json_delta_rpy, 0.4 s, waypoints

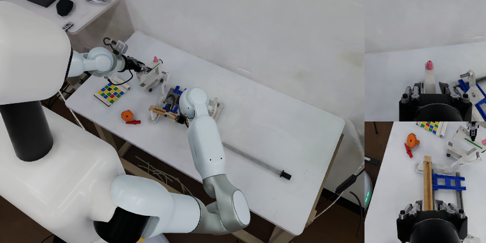R 496 -23 133, 26 38 -88, 93 13 33, 35. L 644 245 143, 70 -12 -71, -17 -98 0, 47. Camera -99 -422 1183, 46 30 -84, 52 -85 -2

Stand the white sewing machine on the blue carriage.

{"right": {"position": {"x": 0.0, "y": -0.1, "z": 0.0}}, "left": {"position": {"x": 21.5, "y": -4.4, "z": -21.1}, "rotation": {"roll": -0.1, "pitch": 0.0, "yaw": 0.1}, "grip": 0.51}}
